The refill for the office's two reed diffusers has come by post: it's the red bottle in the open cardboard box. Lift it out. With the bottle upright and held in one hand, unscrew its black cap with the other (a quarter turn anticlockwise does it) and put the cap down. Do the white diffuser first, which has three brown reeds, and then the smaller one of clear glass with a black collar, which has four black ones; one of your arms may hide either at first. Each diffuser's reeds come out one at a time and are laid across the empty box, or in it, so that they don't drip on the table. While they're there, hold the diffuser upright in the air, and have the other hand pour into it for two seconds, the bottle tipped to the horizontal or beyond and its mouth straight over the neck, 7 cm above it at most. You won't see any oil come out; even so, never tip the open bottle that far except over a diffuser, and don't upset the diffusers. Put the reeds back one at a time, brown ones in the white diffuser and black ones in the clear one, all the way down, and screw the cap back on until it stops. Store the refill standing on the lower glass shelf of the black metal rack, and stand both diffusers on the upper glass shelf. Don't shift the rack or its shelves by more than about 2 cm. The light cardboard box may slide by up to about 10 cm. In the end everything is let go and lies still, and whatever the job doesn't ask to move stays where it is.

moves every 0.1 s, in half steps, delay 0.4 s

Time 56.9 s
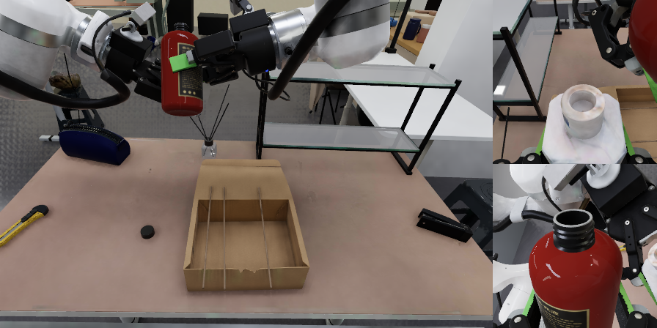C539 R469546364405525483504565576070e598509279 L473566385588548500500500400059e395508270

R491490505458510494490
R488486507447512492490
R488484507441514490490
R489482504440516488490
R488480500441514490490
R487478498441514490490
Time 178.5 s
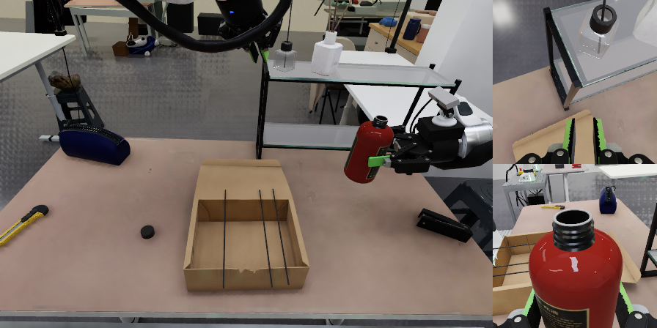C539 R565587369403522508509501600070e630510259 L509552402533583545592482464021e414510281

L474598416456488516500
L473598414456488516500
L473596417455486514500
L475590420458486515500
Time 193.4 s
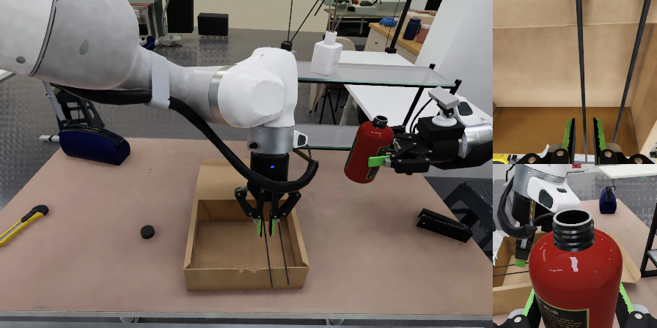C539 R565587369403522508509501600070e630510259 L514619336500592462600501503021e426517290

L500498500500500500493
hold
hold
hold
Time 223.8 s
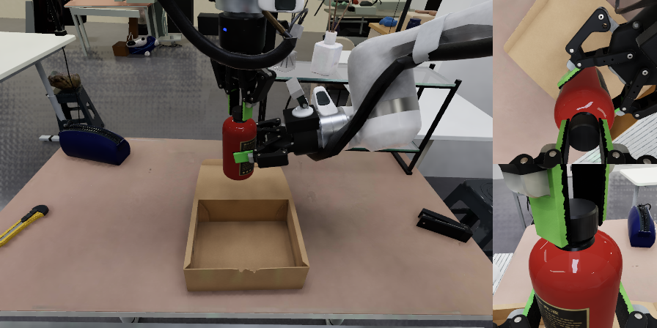C539 R495585365403523500500501600070e606508276 L499565366500600499572499430031e417511280

R498496501 L498506501
L498506501
L498506501
L498508501
L498508501
L498508501
L498508501501526502490
L498508501501552502490
L500508500499578503490
L500508500498594501490
L500506500500600500490
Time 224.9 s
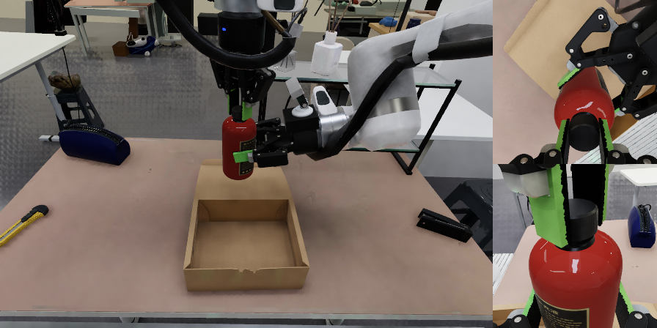C539 R494585365403523500500501600070e606508276 L498565366501600500569499428031e417511280

L500504500500602500490
L500504500500596500490
L500506500500588500490
L500506500500574500490
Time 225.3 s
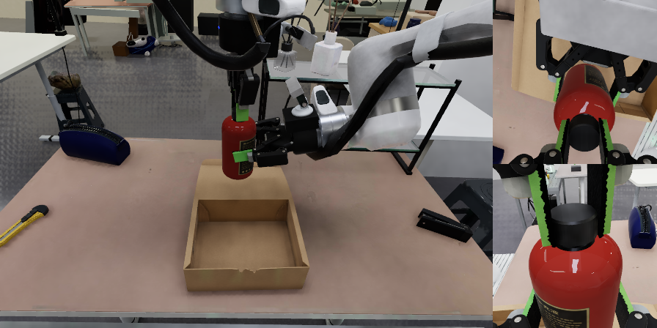C539 R494584365403523499500501600070e606508276 L498565366500600500516500401031e417511280

L499504498500564500490
L499504498500548500490
L500504500500536500490
L499504498500520500490
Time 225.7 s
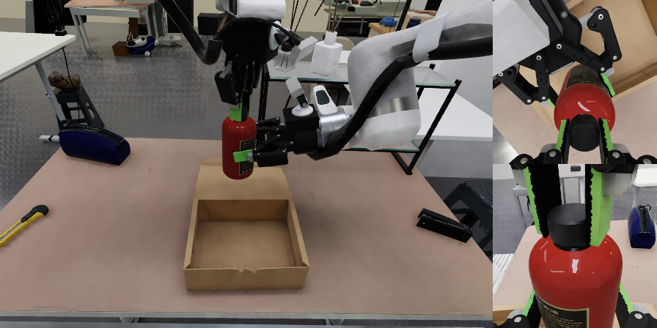C539 R494585366403523500500501600070e606508276 L499566366500600500449499414031e417511280

L499504498500506500490
L499504498
L499504498
L499504498
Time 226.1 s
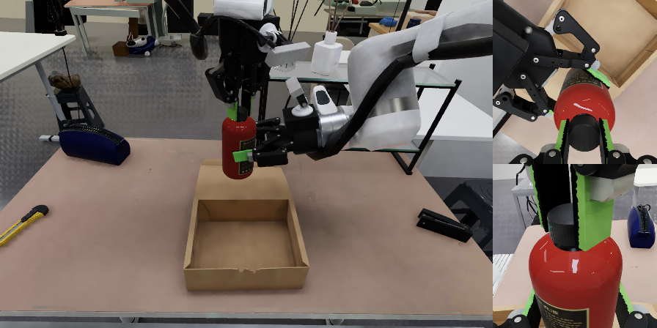C539 R494585366403523500500501600070e606508276 L499566366500600500425499434031e417511280

L499504498
hold
hold
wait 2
L500502500500502500525
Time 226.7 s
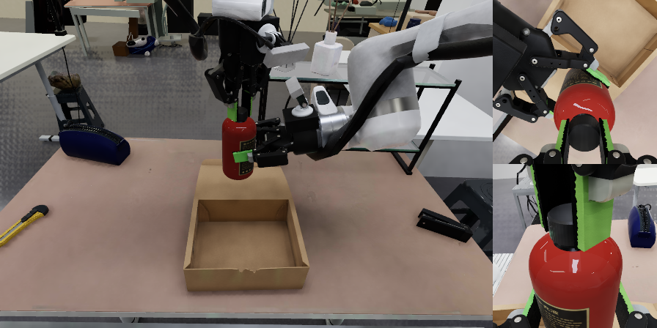C539 R494585365403523500500501600070e606508276 L499566366500600500424500435031e417511280

L500502500500502500525
L500502500500500500525
R503506501 L501498502502498499516
R502508499 L500496500502500499508
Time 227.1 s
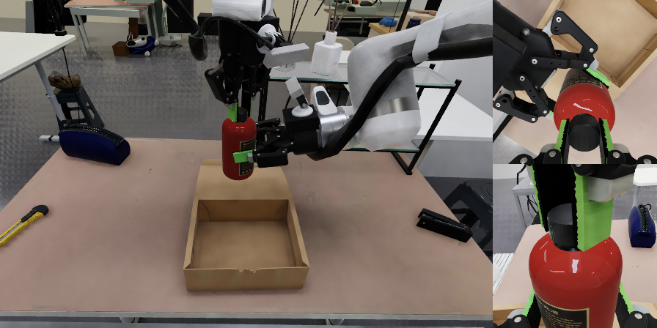C539 R494585365403523500500501600070e606508276 L499566366500600500424500435031e417511280

hold
hold
hold
hold
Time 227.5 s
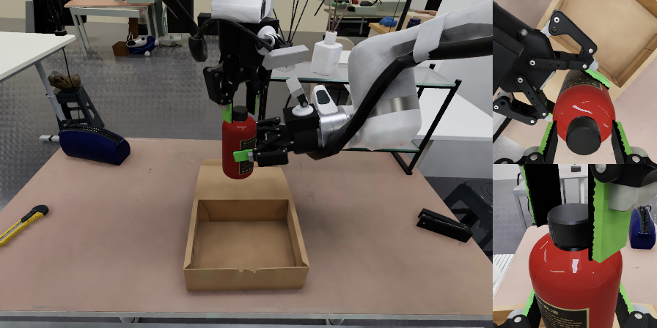C539 R494584365403523499500501600070e606508276 L499566366500600500423500436056e416511280

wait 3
L500468500
L500438500
R527502510500508500490 L463408491
R552506518500516500490 L430406483
R595508528501528502490 L395430478
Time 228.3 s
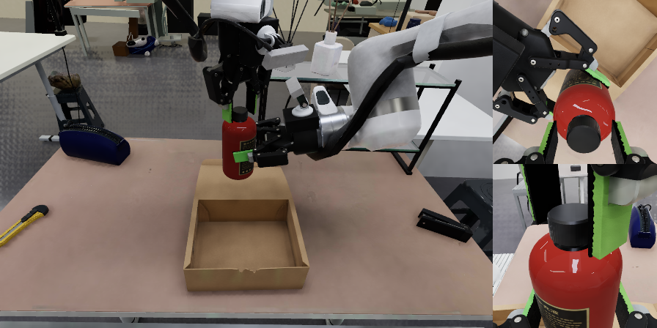C539 R494585365403523500500501600070e606507276 L499566366500600500423500436055e416511279

R617510531501534502490 L382450471
R629512536503540501490 L398478476
R624510535503538501490 L417482481
R622512536500538500490 L448486486
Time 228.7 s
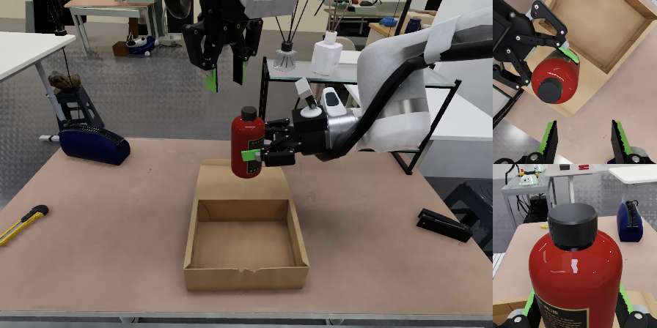C539 R502586369403523508509501600070e610507273 L489548363500600500423500436055e412510277

R623514537500538500490 L462490490
R624512539503538501490 L484496496
R623512537503538501490 L493500500
R624512539501538502490
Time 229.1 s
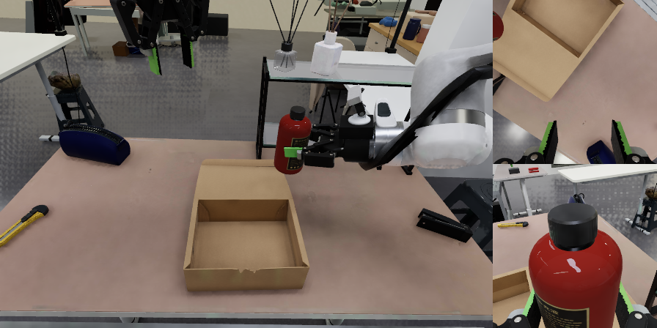C539 R528588377409523535536501593070e623508264 L469542359500600500423501436055e400508269

R624512539500538500490
R624512539502538499490
R621512538502538499490
R617510543503536501490
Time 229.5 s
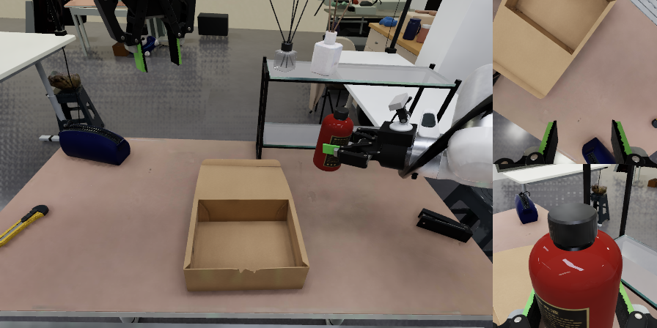C539 R555591386423523560561501579070e628510256 L466541358500600500423500436055e398508267

R613514548502536499490
R583512563502528499490
R555510572502520499490
R520506583500510500490e439486582
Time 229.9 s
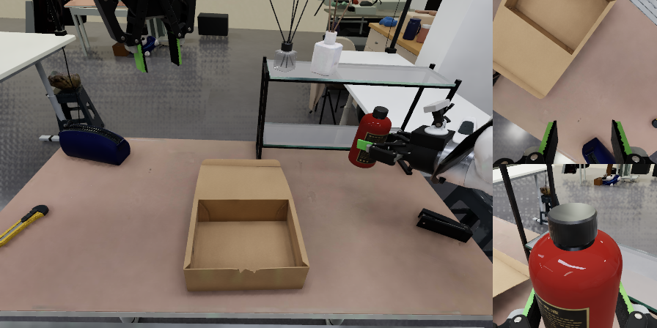C539 R581594394443523579581501559070e628510254 L466541358500600500423500436055e398508267

R505506585499506498490e438492584
R486504584
R486502584
R488500576
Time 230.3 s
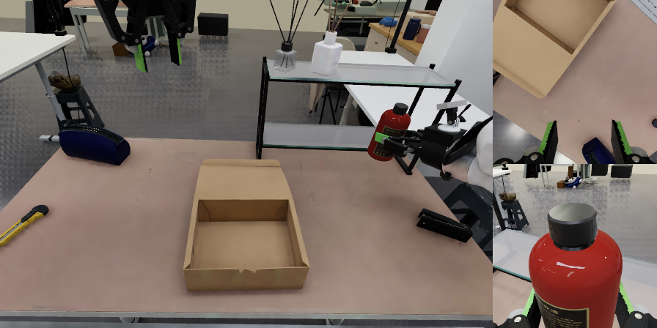C539 R597596406458522588591501543070e621508262 L466541358500600500423500436055e398508267

R487502570
R490510547
R497514532
R502516511
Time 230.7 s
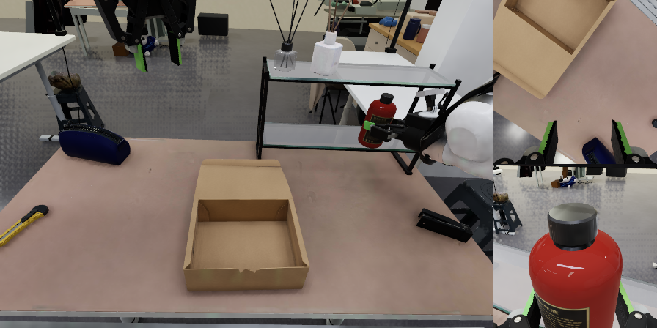C539 R595596423460523589591501541070e611508278 L466541358500600500423500436055e398508267

R503512505
R503510501
R503510501
R503506501
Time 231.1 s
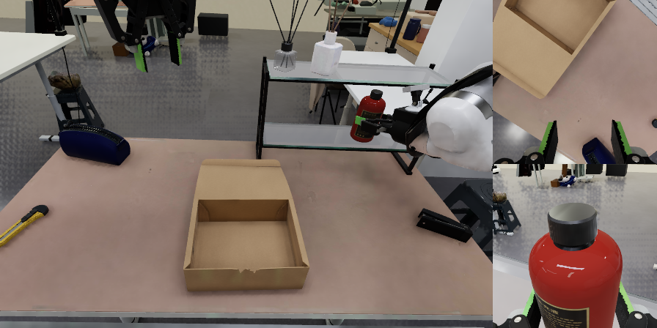C539 R593599431460523589591501541070e605510286 L466541358500600500423500436055e398508267

R503504501
R503504501
R503504501
R503504501
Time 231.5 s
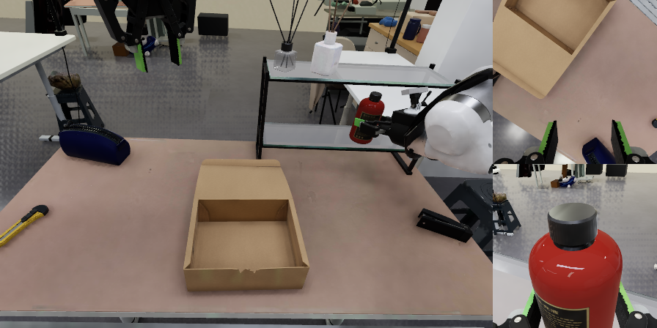C539 R593600432460523589591501541070e605510288 L466541358500600500423500436055e398508267

R503504501
R502504499
R502504499
R502504499500500500518
R502504499500500500518
R502504499500500500518
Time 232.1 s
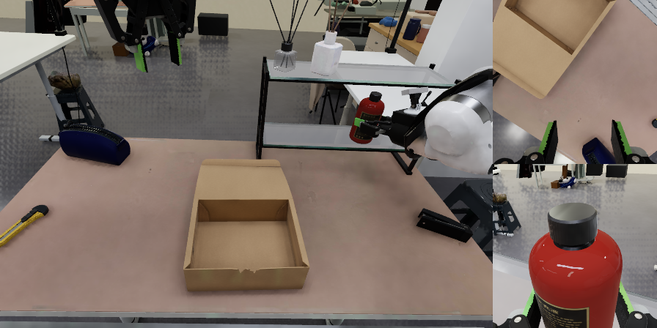C539 R593600432460522589591501541070e605510288 L466541358500600500423500436055e398508267

R499500498500500500512
R497496499
hold
hold
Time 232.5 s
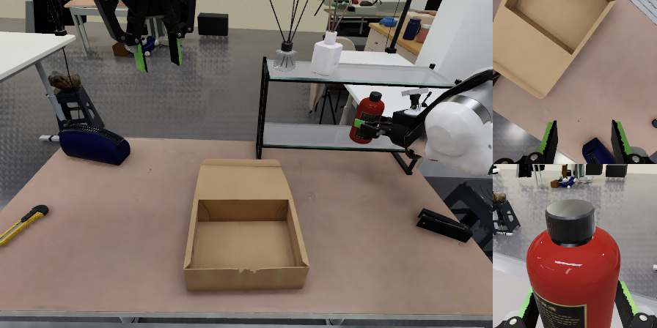C539 R594601432460523589591500541080e605511288 L466541358500600500423500436055e398508267

hold
hold
hold
hold
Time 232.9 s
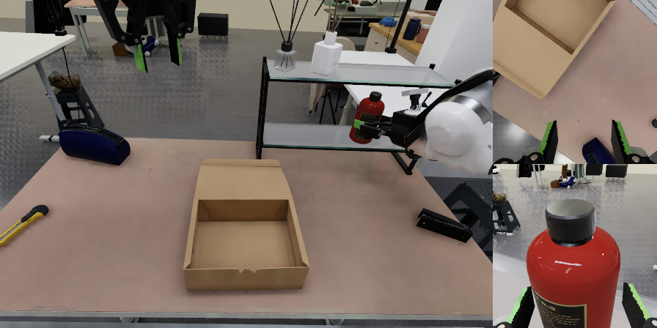C539 R593601432460522589591500541088e605510287 L466541358500600500423500436055e398508267

hold
R512494472
R524486445
R543474406
R552468389
R545474398
R536478415
R524490445
R515494461
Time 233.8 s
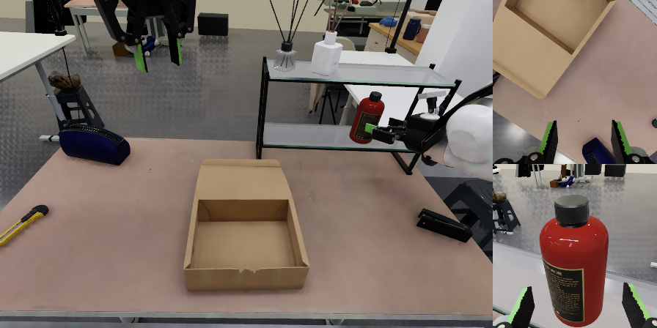C539 R599598419460523589591500541088e612508276 L466541358500600500423500436055e398508267

R507496484e494500482
R502498496e489498497
hold
R499504503
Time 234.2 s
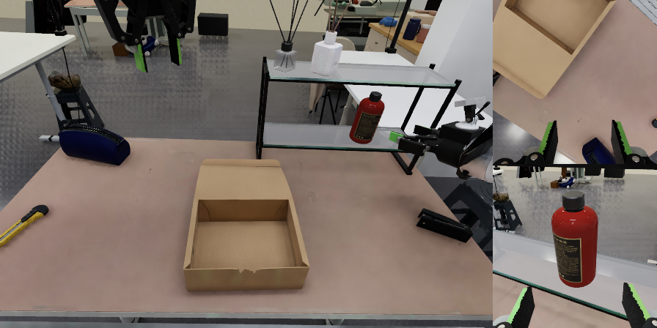C539 R606594403460522589591500541088e621508257 L466541358500600500423500436055e398508267

hold
hold
hold
hold
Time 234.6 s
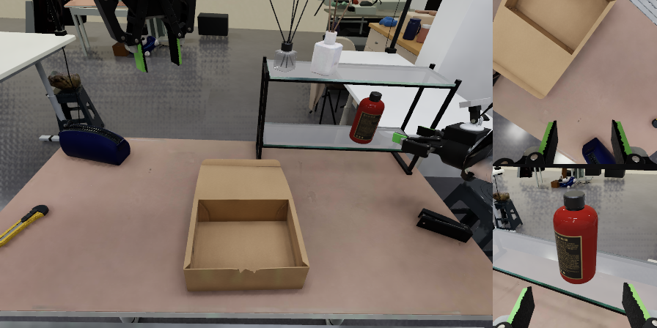C539 R607593402460522589591500541088e621508255 L466541358500600500423500436055e398508267

hold
hold
hold
hold
